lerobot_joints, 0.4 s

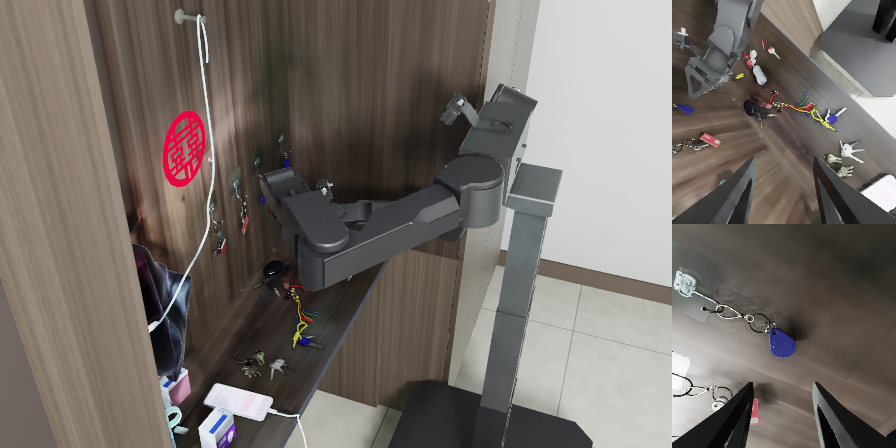R joints -18 1 24 -76 -70 -14 -19, 578 -90 232, 100 0 -1, 0 -51 -86, 45. L joints 87 -57 -85 102 5 -68 17, 397 203 388, 2 -56 -83, -66 62 -43, 45. Camera -212 1463 1355, 31 -76 -56, -93 -38 0
{"right_j1.pos": -18.4, "right_j2.pos": 1.3, "right_j3.pos": 24.1, "right_j4.pos": -76.2, "right_j5.pos": -69.8, "right_j6.pos": -14.0, "right_j7.pos": -18.5, "right_grip.pos": 45, "left_j1.pos": 87.2, "left_j2.pos": -56.7, "left_j3.pos": -84.8, "left_j4.pos": 102.2, "left_j5.pos": 4.7, "left_j6.pos": -67.6, "left_j7.pos": 17.5, "left_grip.pos": 45}

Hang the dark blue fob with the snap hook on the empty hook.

{"right_j1.pos": -16.2, "right_j2.pos": 2.4, "right_j3.pos": 24.5, "right_j4.pos": -80.1, "right_j5.pos": -68.6, "right_j6.pos": -16.0, "right_j7.pos": -18.3, "right_grip.pos": 46, "left_j1.pos": 87.2, "left_j2.pos": -56.7, "left_j3.pos": -84.8, "left_j4.pos": 102.2, "left_j5.pos": 4.7, "left_j6.pos": -67.6, "left_j7.pos": 17.5, "left_grip.pos": 46}
